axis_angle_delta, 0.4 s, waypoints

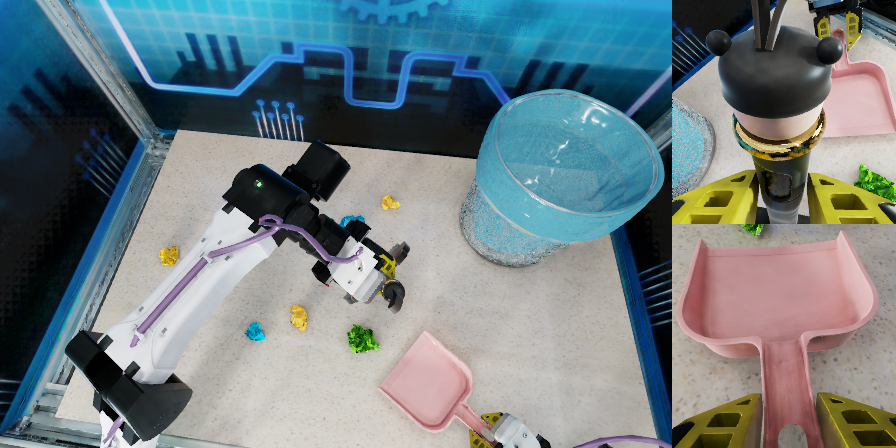R 176 -249 53, 53 60 -60, 77 -63 6, 25. L 352 -45 241, -24 -78 -57, -78 51 -36, 23. Camera 174 -8 763, 45 7 -89, 13 -99 -1

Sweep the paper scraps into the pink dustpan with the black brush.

right position: 1.0 2.4 -0.1; rotation: 0.40 0.19 0.90 6.7; gripper: 0.0
left position: -1.4 3.8 0.1; rotation: -0.14 0.95 0.28 21.8; gripper: 0.0
